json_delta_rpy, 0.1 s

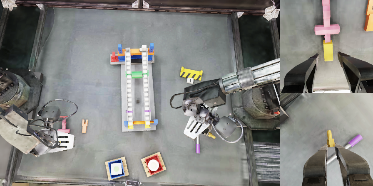R -120 -258 51, -35 -48 -80, -81 59 1, 12. L -177 264 24, 5 0 -100, 3 -100 0, 35. Camera -209 -11 784, 29 0 -96, 3 -100 1

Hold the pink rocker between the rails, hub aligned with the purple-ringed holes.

{"right": {"grip": 0.00}}
